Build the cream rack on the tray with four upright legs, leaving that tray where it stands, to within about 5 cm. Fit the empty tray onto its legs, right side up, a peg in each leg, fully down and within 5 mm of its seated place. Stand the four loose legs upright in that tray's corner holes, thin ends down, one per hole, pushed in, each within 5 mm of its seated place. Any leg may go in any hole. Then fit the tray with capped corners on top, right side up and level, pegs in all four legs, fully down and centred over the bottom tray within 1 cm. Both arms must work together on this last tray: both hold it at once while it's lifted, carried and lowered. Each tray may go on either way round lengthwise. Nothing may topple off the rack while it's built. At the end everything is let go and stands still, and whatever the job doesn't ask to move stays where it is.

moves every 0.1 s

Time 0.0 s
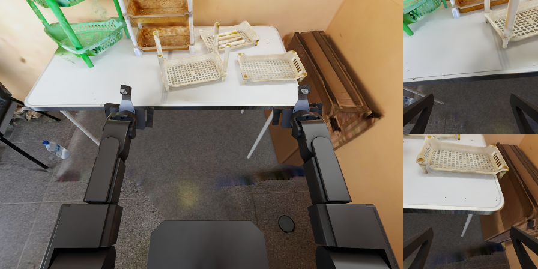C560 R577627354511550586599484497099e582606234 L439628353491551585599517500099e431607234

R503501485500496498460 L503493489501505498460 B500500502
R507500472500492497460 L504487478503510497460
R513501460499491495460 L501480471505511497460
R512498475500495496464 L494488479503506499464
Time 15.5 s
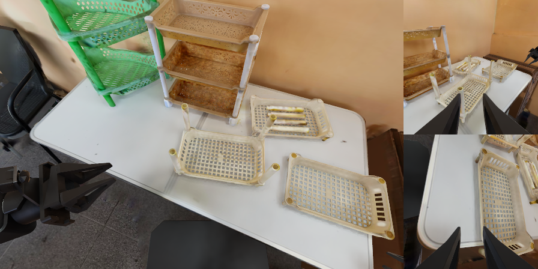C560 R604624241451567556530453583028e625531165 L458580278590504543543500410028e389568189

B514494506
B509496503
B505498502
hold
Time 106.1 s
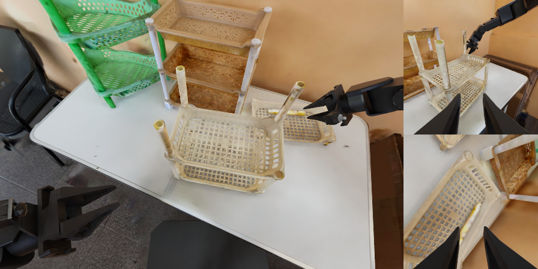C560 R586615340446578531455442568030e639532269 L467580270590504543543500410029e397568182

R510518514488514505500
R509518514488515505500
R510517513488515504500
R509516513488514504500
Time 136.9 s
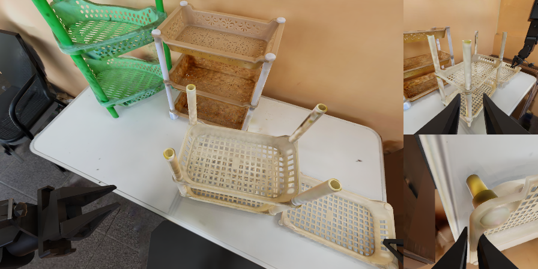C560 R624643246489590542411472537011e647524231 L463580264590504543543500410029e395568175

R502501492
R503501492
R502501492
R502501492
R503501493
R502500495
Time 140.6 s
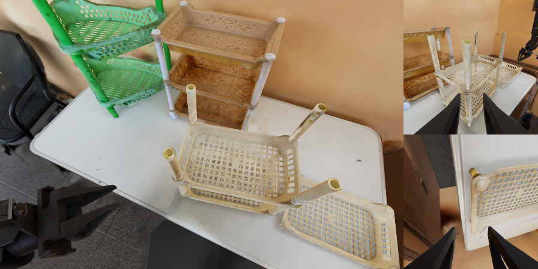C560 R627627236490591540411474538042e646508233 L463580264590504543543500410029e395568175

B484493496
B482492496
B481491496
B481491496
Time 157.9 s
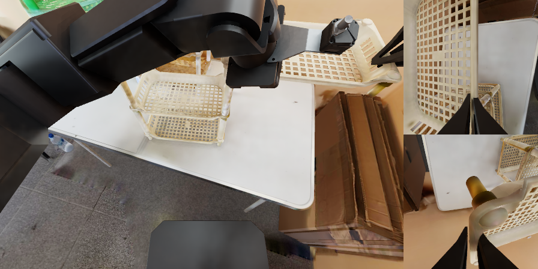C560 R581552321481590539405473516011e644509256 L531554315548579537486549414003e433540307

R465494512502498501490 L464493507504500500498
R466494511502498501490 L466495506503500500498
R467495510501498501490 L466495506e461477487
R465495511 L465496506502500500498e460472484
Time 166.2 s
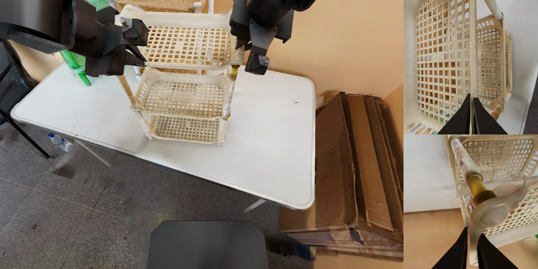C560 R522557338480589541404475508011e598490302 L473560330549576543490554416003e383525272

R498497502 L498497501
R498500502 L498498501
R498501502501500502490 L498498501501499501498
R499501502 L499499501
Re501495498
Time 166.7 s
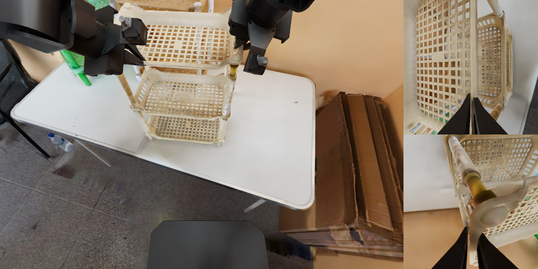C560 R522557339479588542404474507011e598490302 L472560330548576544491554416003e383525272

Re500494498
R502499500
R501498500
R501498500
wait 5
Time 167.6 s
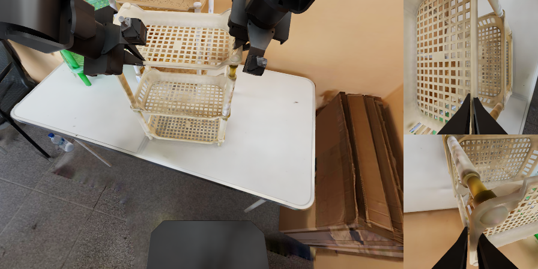C560 R521557339478588542404473507011e597489302 L472560330548576544491554416003e382525272

R501498500500500501490 L500497500500500501498
R501497500499500502490 L501495500500500502498
R501498501 L501495501500500503498
R502499502500500502490 L501496502
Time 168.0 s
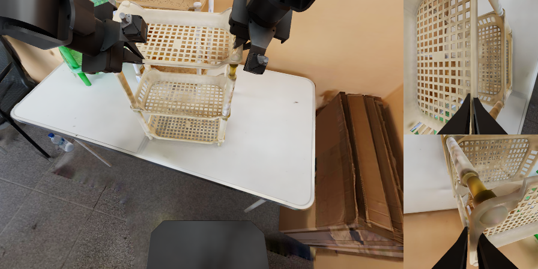C560 R521557339477588541404472507011e598488302 L472559330546577544491554416003e383524273

R502501501 L501498501
R502501501
R502501501
R502501501
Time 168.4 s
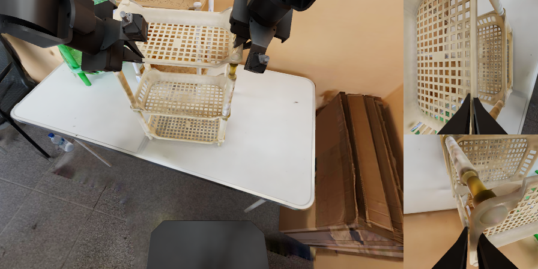C560 R521556339476588541405471507011e598488302 L472558330545577544490554416003e383524273

R502501501
R501501501
hold
hold
R501503500 L500503500499500501498
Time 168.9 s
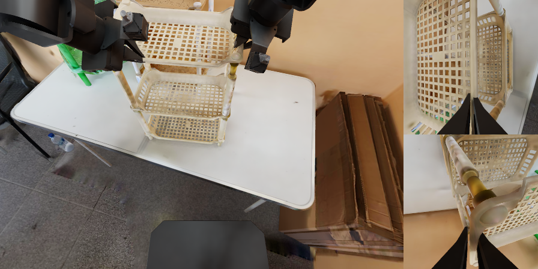C560 R522556339476588541405471507011e599489301 L472558330546577544490554416003e383523273

R501506500500500501490 L500505500
R501505501 L500505500
R500504500 L499504499
L500502500
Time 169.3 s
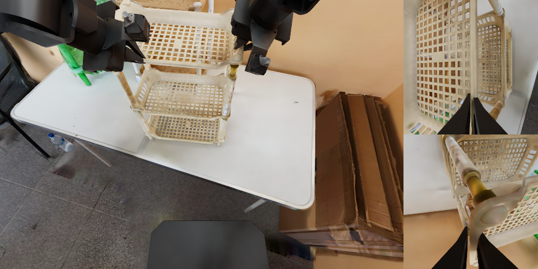C560 R522558339475588541405470507010e599489301 L472559330545578543489553416003e383523274

L499502500
L499502500
L499502500
L500501500
hold
B499499500
hold
hold
hold
hold
hold
hold
B498499500
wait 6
L500501500
R500502500 L500502500
R500502500 L500503500
R500503500 L499504500
R500503500 L499503500
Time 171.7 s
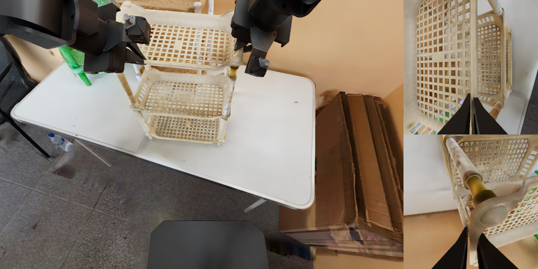C560 R522558339475588541405470507010e599490302 L473559330545578543489553416003e383524274

R500503500 L499503500
L499502500
L499502500
hold
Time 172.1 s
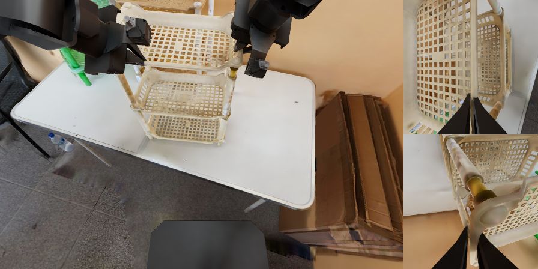C560 R522559339475588541405470507010e599490302 L473560330545578543489553416003e383524274

hold
hold
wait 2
L499502500
R500501500500500499491 L500502500
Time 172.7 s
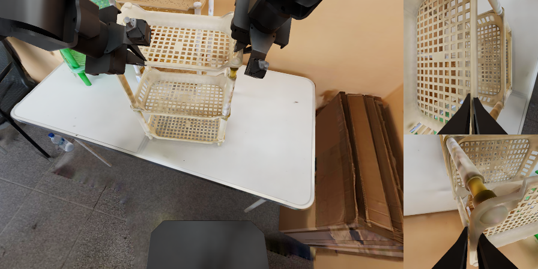C560 R522559339475588541405470507010e599490302 L473560330545578544489553416003e383524274

L500503500500500499498
L500503500
R499501500 L499503499
R499501500 L500503499
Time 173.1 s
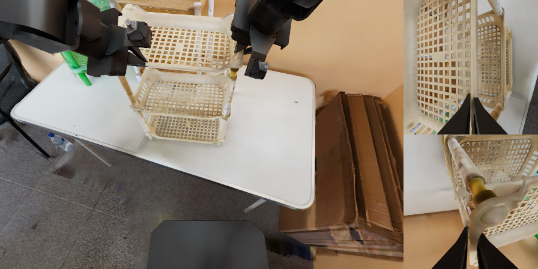C560 R522560339476588541405471507010e599491302 L473561331546577544490554416003e383525274

R499502500 L500504499
R499502500 L500504499
R499502500 L500503499
L500503499
L500503499
L500503499
L500502499
L500502498
L500502498
L500502499
L500502499
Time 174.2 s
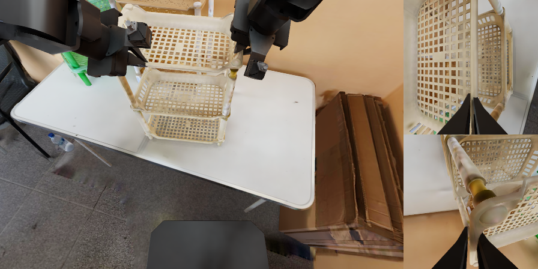C560 R522560340476588541405471507010e599491302 L473561331546577544490554416003e383525274

R500499499 L500499499
R500498499500500502491 L500496499500500502498
R500497499 L500493499500499503498
R502495500501500503491 L501492500
R502493502 L501495500
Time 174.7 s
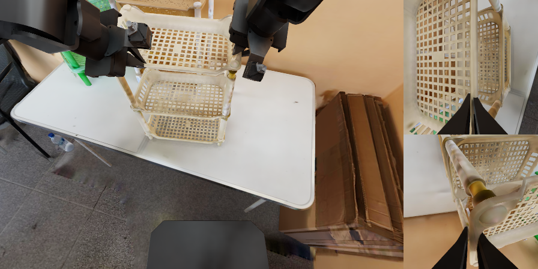C560 R521561339475588540405469507010e599491302 L472561330543579544489553416003e383525274

R503494502 L501495501
R503493502501501500491 L501496501
R503493502 L501497501
R503493502 L501497501
R502495502 L500498501500501499498
R503496501 L500498502
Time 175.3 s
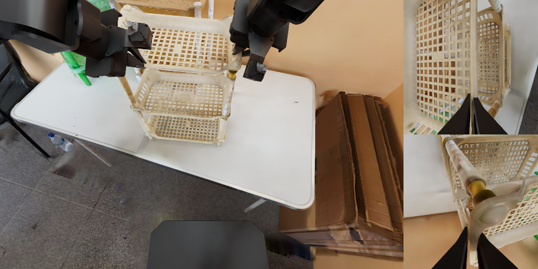C560 R522561339474588540405469507010e599492302 L472561330544579543489552416003e383525274

R502496501 L500498502
R501497501 L500498501
R501497502 L499498501
R501497502 L499498501
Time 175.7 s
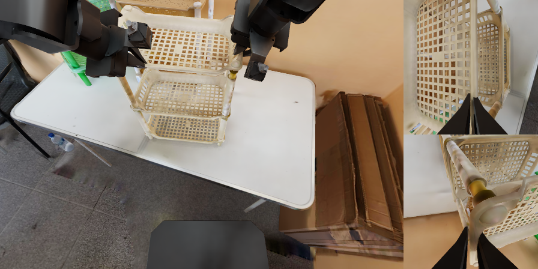C560 R522560339474588540405469507010e600491302 L473561330545578543489552416003e383524274

R500497502 L499498501
R500498501 L500498501
hold
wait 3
R500499500500500498491 L500500501500500499498
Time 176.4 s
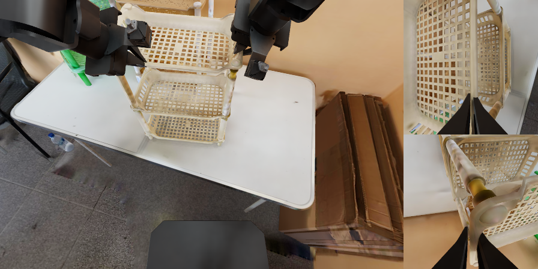C560 R522560339475588540405469507010e600491302 L473561330545578543489553416003e383524274

R500497500500500497491 L499501500500500498498
R498498500
R497500500
R497501500
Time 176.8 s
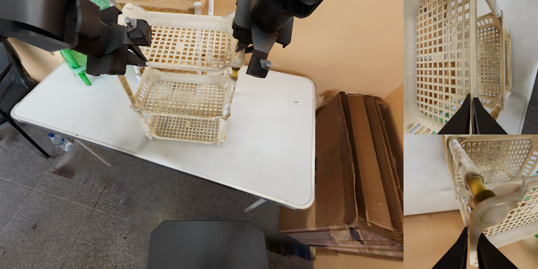C560 R523559339476588541405471508010e600490302 L473560330547577543489553416003e383524274

R497501500
R496502500
R496502500
R497501500
R498501500
hold
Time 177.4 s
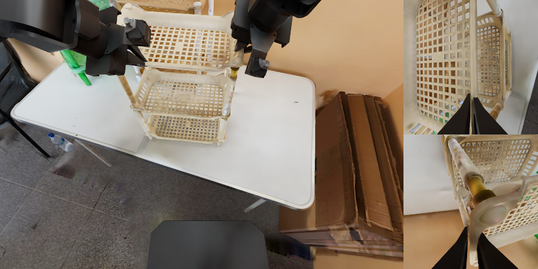C560 R522559339477588541405471507010e599490302 L473560330546577543490553416003e383524274

hold
hold
hold
B503501500
hold
hold
hold
hold
hold
hold
B501502500
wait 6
R500502500 L501500500
R500503500 L501502500
R500504500 L501503500
R500505499 L501503500
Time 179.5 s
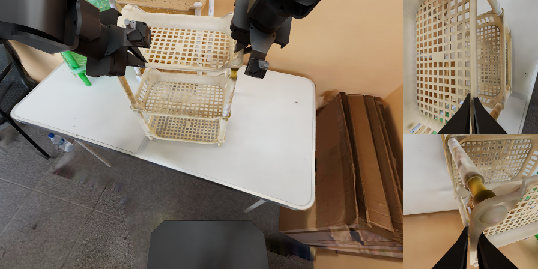C560 R522559339477588541404472507010e599490302 L473561330546577543490553416003e383525273

R500503500 L500502501
R500502500
R500502500
R500502500 L501501499
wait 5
R501502500 L501501500
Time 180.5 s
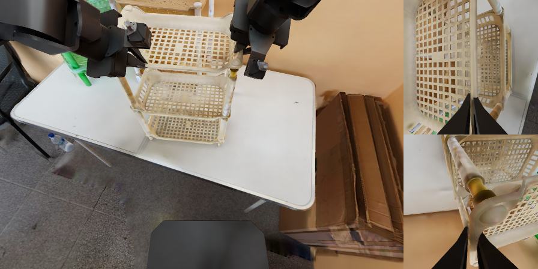C560 R522560339477588541404471507010e599490302 L473561330546577543490553416003e383525273

R501503499500500501491 L501501500500500501498
R501503499
R501502499
hold
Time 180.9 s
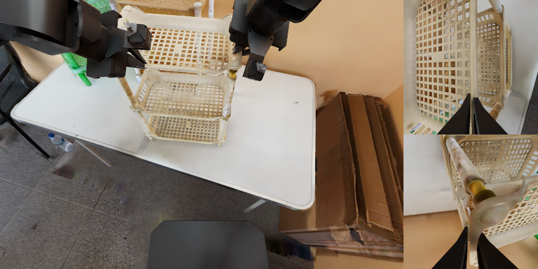C560 R522560339476588541405471507010e599491302 L472562330545578543490553416003e383525273

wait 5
B498500500
B494499500
B495499500
B495498500
hold
hold
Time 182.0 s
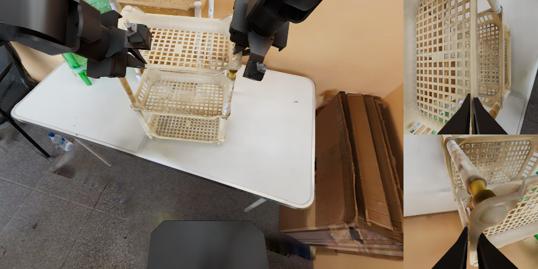C560 R522560339476588541405470507010e599491302 L472562330545578543490553416003e383525273

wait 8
B500502500
hold
hold
hold
hold
hold
hold
L500501500
R500501500 L500502500
R500502500 L500502500
R500503500 L500502500
R500504500 L500502500
R500504500 L500503500
R500503500 L500502500
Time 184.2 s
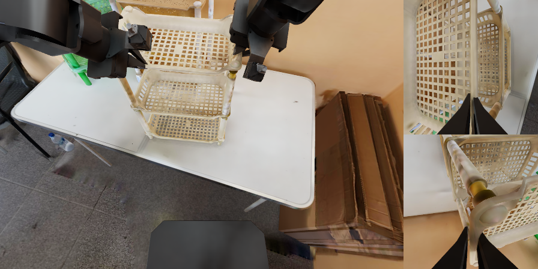C560 R522561339476588541405470507010e599492302 L472562330545578544490553416003e383525273

R500503500
R500503500
R500502499
hold
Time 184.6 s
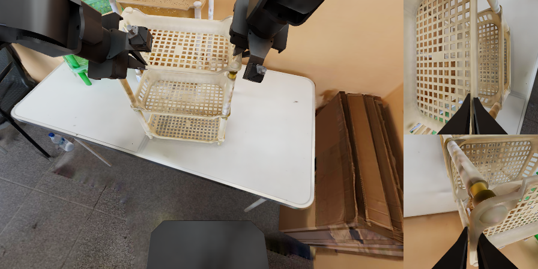C560 R522561339476588541405470507010e599492302 L473563330545578543489553416003e383525273

hold
hold
B501498500
hold
hold
hold
hold
hold
hold
B500497500
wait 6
R500501500 L500501500
R499502500 L500502500
R499503500 L500503500
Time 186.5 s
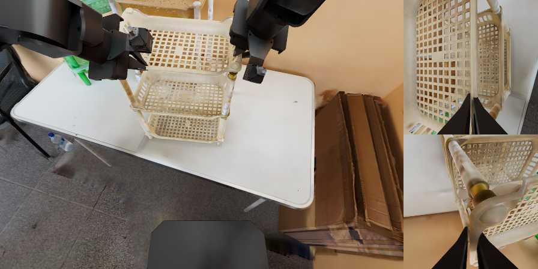C560 R522562339476588541405470507010e599492302 L473563330545578543489553416003e383526273

R499503500 L500502500
R499502500 L500502500
R499503500 L500502500
R499503500 L500502500
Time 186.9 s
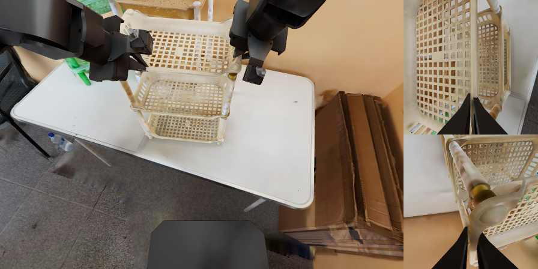C560 R522562339476588541405470507010e599492303 L473564330545578543489553416003e383526273

R499504500 L500503500
R499503500 L500502500
R499503499 L499502500
R499503499
R499503499
R499503499
R499502499
R500502499
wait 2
R500501499500500501491 L501498499500500501498
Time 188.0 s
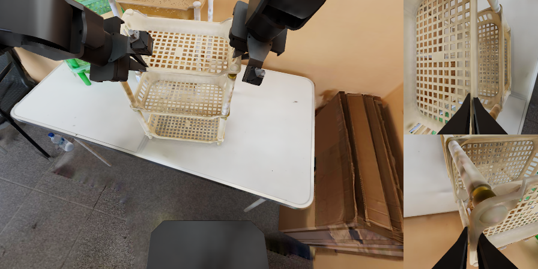C560 R522563339475588541405470507010e599493303 L472564330545578544489553416003e383526273

R500500499500500503491 L501495499500500502498
R501499499500500504491 L500492500501499503498
R503497501 L502493500
R503494502 L501495501
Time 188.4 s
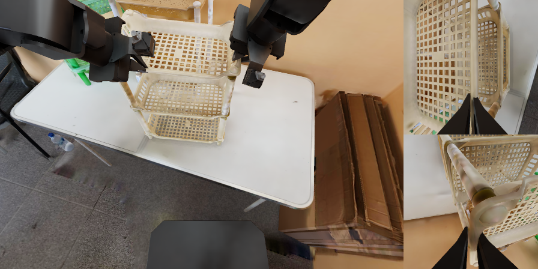C560 R522564339473587541406467507010e600494302 L472564330543579544489553416003e384526274

R502493503 L500495502
R501493503 L500496502
R501493503501501500491 L500496502
R501493503 L500497502
R501493502501500499491 L500498502500500499498
R500496501 L500498501
